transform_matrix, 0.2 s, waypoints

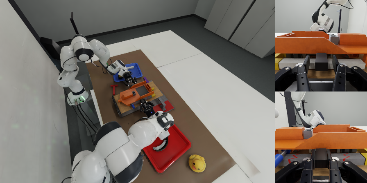R 514 -65 121, -2 100 -1, 100 2 -1, 25. L 510 130 118, 2 -100 0, -100 -2 0, 52. Camera 245 -528 951, 26 55 -79, 90 -43 0
right matrix: 0.006 1.000 -0.022 0.514 0.006 0.022 1.000 -0.065 1.000 -0.006 -0.006 0.121; gripper: 0.025
left matrix: 0.002 -1.000 0.024 0.510 0.003 -0.024 -1.000 0.130 1.000 0.002 0.003 0.118; gripper: 0.052

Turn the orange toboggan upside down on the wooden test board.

right matrix: 0.005 1.000 -0.023 0.514 0.005 0.023 1.000 -0.065 1.000 -0.005 -0.005 0.121; gripper: 0.000
left matrix: -0.004 -1.000 0.028 0.510 0.002 -0.028 -1.000 0.123 1.000 -0.004 0.002 0.120
